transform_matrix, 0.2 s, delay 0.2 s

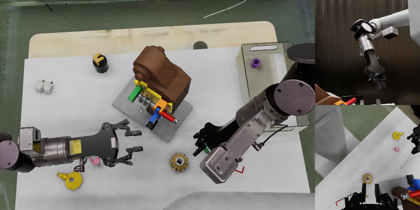R 236 -33 275, -24 49 -84, 72 67 18, 17. L 267 106 282, 6 -99 15, -100 -7 -4, 25. Camera 112 64 964, 32 -1 -95, -3 -100 0
right matrix: -0.650 0.720 -0.244 0.236 0.556 0.669 0.492 -0.033 0.518 0.184 -0.835 0.275; gripper: 0.017
left matrix: -0.045 -0.997 0.065 0.267 0.146 -0.071 -0.987 0.106 0.988 -0.035 0.149 0.282; gripper: 0.025

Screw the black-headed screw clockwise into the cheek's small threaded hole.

right matrix: -0.649 0.721 -0.245 0.236 0.557 0.669 0.493 -0.033 0.519 0.183 -0.835 0.275
left matrix: 0.062 -0.987 0.145 0.266 0.182 -0.132 -0.974 0.106 0.981 0.087 0.172 0.281; gripper: 0.026
